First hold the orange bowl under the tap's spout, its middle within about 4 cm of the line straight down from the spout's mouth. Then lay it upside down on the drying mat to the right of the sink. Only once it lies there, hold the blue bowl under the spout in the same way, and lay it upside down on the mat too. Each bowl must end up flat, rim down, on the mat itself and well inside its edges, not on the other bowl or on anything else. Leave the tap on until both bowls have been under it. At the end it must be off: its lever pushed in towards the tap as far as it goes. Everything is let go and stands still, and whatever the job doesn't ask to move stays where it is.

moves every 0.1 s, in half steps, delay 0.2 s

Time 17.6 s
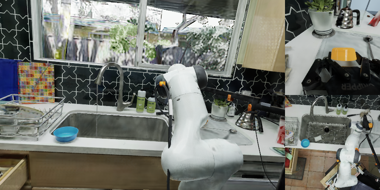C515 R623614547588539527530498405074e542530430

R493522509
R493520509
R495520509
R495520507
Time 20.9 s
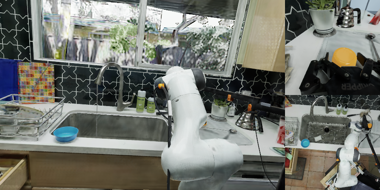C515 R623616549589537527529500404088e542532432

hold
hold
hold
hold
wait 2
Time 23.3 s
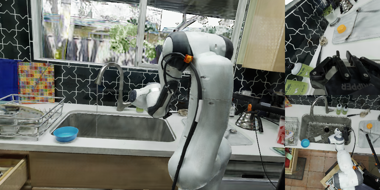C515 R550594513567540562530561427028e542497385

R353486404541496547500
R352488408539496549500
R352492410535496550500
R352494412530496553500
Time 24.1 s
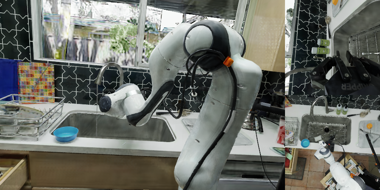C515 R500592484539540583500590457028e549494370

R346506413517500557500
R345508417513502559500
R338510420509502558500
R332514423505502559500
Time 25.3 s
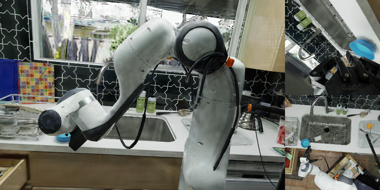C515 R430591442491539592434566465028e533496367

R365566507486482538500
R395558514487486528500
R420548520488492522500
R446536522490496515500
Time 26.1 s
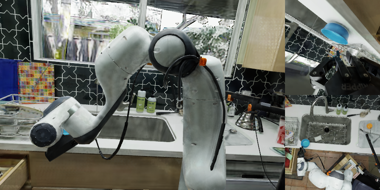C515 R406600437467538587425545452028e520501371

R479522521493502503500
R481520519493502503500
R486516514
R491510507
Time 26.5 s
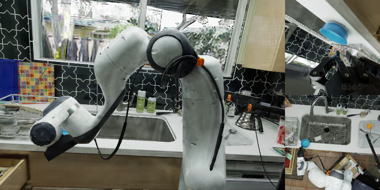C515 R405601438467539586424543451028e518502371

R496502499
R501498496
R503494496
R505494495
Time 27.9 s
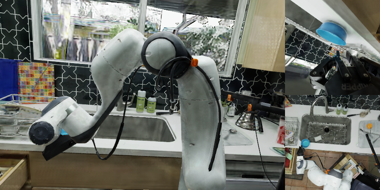C515 R402602440467540586423542451028e516503372

R504502499
hold
hold
hold
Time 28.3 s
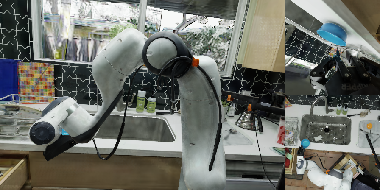C515 R403603440467540585424542451028e516503372

hold
R492514511
R485526518
R483528520
R478534527
R475534532
R470532536
R468530535
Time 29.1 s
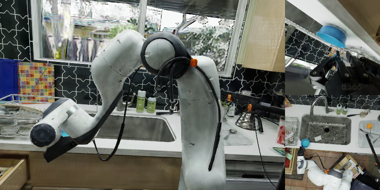C515 R403605440467540585424542451028e515503372

R471526530
R471524528
R472524526
R471526528
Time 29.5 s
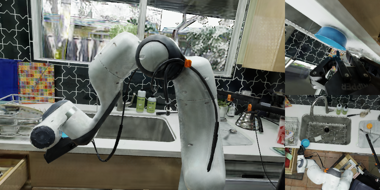C515 R402607443468540586424543452028e513505374

R472524526
R474522524
R477518521
R477516517
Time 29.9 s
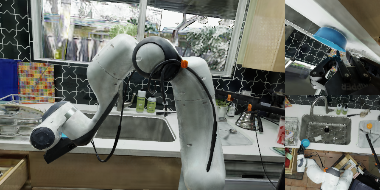C515 R401609444468540586424543452028e511506374

R479514515
R479512515
R484512514
R488510510
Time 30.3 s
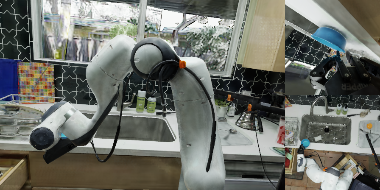C515 R400609445468540586424542451028e510507375

R493506505
R496502501
hold
R502496498
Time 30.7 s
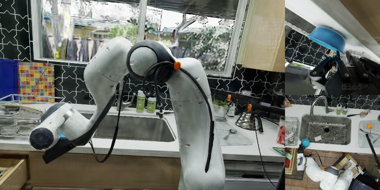C515 R398611447467540586424542451028e508508376

R503496496
R505496497
R505496497
R505496497
R505496497
R505496497
R505496497
R505496497500500500471
R505498497500500500471
R505498497500500500474
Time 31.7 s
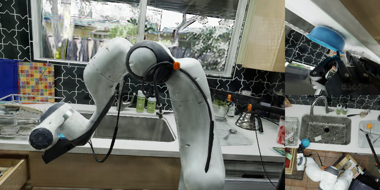C515 R398611447467540586423542451027e508508376

R505500497500500498484
R505500497500500498494
R504500499500500498495
R502500498500500498495
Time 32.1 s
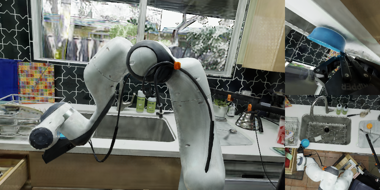C515 R398611447467540586423542451005e508508376

R502500500500500500495
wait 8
R505468507
R512436512
R529422547500506498495
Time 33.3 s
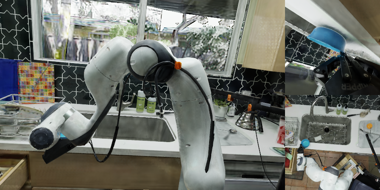C515 R398611446467540585424542451005e509507376

R546420578500510498495
R559434613499516496495
R562452631497518495495
R554470644495518495495
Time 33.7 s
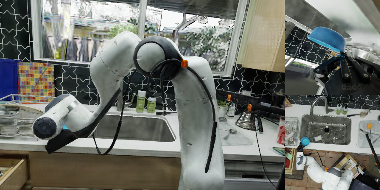C515 R401600453468538587422542454004e513505376

R539480652494518497495
R521490661496518497495
R506500671496518497495
R495512677496518497495
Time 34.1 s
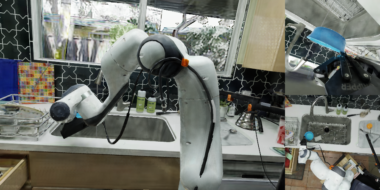C515 R411594474477539589418542461004e517504380

R485518684498518498495
R483522688498518498495
R480522689498518498495
R478522677498516498495
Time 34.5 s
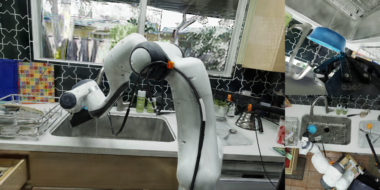C515 R416592498486539591415542469004e513508388

R476520664498512500495
R472518627498508500495
R471518595
R471516558
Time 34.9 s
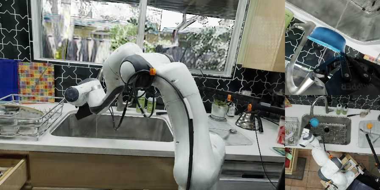C515 R418592521494540592412542476004e506517398

R472516534
R477514521
R481514515
R484514514
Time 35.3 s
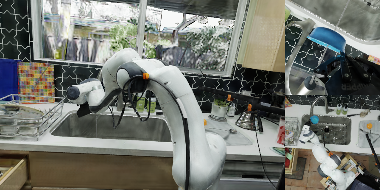C515 R417593529495539592412542477004e504523402

R486516512
R488514512
R490512511
R495506507
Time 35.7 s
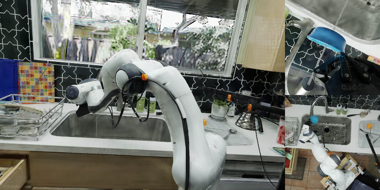C515 R415593530495540592412542477004e503524403

R497502504
hold
R503496496
R503496496
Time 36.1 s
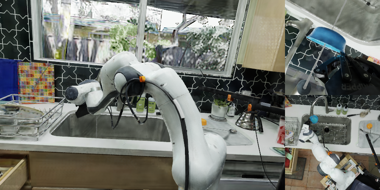C515 R414595532495540591412542477004e502526404

R503498494
R503498494
R503498494
R503498494
R503498494
R503498494
R559498483498504473495
R616498470496504447495
R667498457493508426495
R697494446493508418495
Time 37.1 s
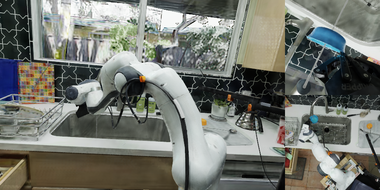C515 R418595531498541591417550476004e503524403

R710492440491508414495
R715490434490508411495
R713490432485508413495
R709490432481508412495
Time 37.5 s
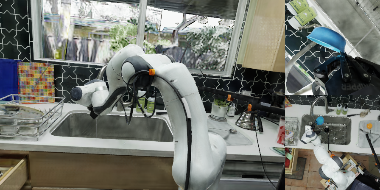C515 R444595526518541589443579475004e510515398

R707488431475508415495
R705488433471508416495
R703486435466508418495
R702484437464508419495
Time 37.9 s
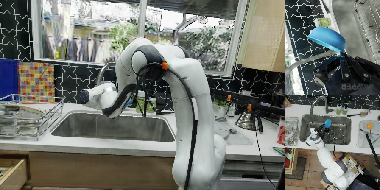C515 R469596520536539585476592468004e517508393

R700484438459510423495
R698484438455510424495
R696484440451510427495
R695482442448510431495
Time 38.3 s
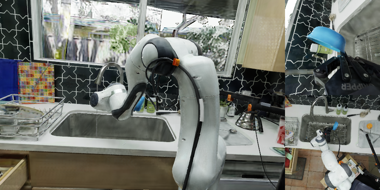C515 R497596512554536576513586450004e525503389

R695482443443510436495
R695482445439512440495
R693482445434514443495
R691480445434514443495
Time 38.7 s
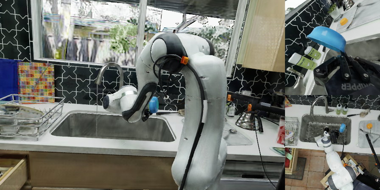C515 R525596505570534563537558428004e532500386

R689480445431514449495
R687482446429514450495
R687482446426514458495
R685482446423516462495
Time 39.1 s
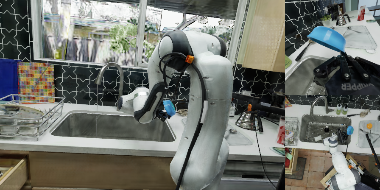C515 R553595498583531546543516411004e538498385

R684480448422516468495
R684480448420518469495
R682482452421518473495
R677482453423518474495
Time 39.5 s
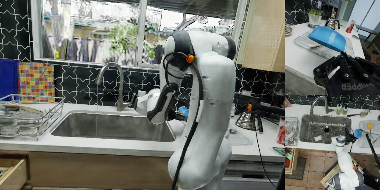C515 R585595489592529525534465413004e544497385

R670490464433514475495
R662496475443512475495
R651502495459504477495
R642510512471500479495
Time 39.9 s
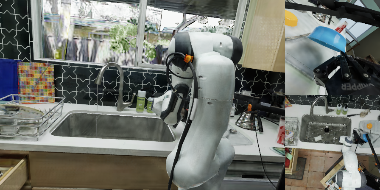C515 R607596482596527508525434429004e547498387

R630514524482496483495
R623514531488496484495
R594512533494496487495
R568508533498496490495
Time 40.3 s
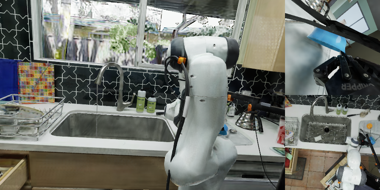C515 R627599478597523502519421441004e547500394

R543506533502496490495
R531504533504494490495
R523498532505494493495
R520498527507496493495
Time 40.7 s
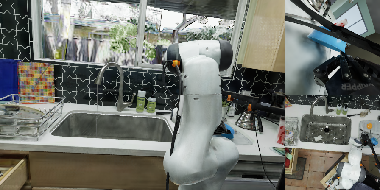C515 R636603479598520501517418445004e546503400

R518496525507496495495
R517494523507496495495
R517494521509496495495
R517494521509496495495
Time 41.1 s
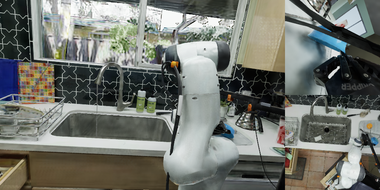C515 R636603480598519501517418446004e546504402

R515494519507498495495
R510494514505498495495
R505492509
R501494506
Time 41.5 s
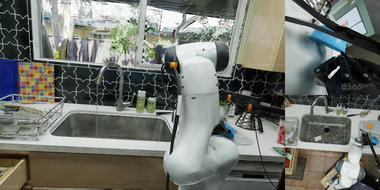C515 R638604482598518503517419444004e545504403

R500494502
R498494498
R499496496
R497496495
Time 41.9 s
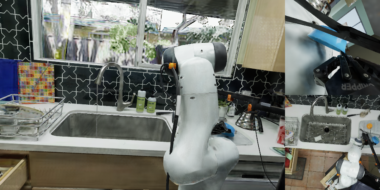C515 R639603483598517504516419443004e545505404

R497496495
R497498495
R497498495
R497498495
R497498495
R497498495
R497498495500500502514
R497498495500500502511
R499498496500502502510
R499498496
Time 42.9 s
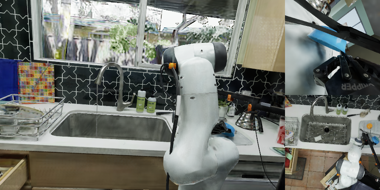C515 R639603483598517504516419443010e545505404

R499500496
R499500496
R499500496
hold
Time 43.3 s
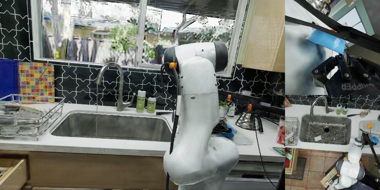C515 R638603483598518504517420443015e545505403

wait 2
R499514496513504506500
R497524493529508511500
R497536493542510515500
R497544495550510520500
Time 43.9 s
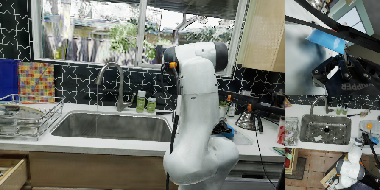C515 R638603482598518503516421441015e545504403

R497550495551512522500
R499550496553512524500
R501548496555514525500
R500546498555516527500
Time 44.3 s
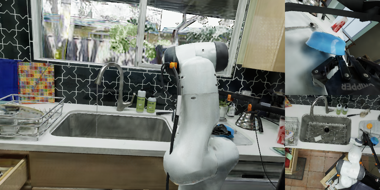C515 R637607481597524502517436426015e545504403

R496542497551516526500
R492538499547516524500
R478530497536512518500
R466522497526508512500
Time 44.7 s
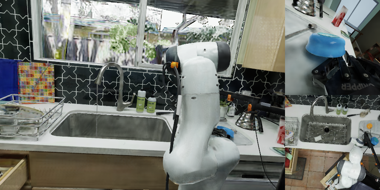C515 R636612480594533502517456412015e547504402

R454518497519504509500
R445514500515502506500
R458512499512502504500
R474506498510504504500
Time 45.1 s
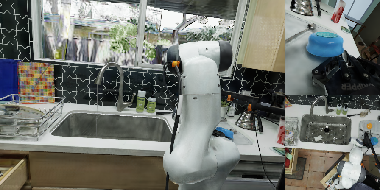C515 R632614480593538502516467407015e547503401

R488504496508504501500
R496502497508504501500
R498502498506504499500
R498504498506504499500
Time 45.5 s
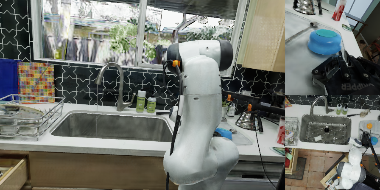C515 R628615480592539503516469406015e547502399

R498504500
R500504500
R502504500
R504504501
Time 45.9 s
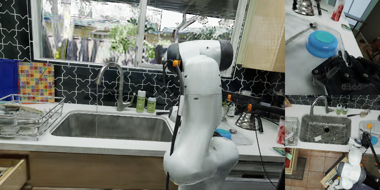C515 R628615480592539503515471405015e547502399

R504502501
R504502501
hold
hold
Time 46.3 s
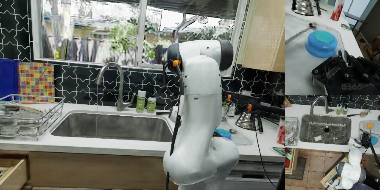C515 R628615479592539503515472405015e547502399

R499502504
R499502504
R459484504501492496484
R418466503499488492484
R381452510501478492488
